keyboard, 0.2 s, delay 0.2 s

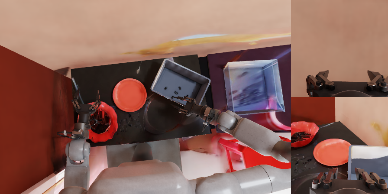R 153 1229 68, -76 56 33, 37 -4 93, 41. L -267 1089 118, 5 26 97, 100 1 -6, 89. Camera 1408, 0 100 7, 100 0 0

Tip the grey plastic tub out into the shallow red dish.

R> a1 f1 s1
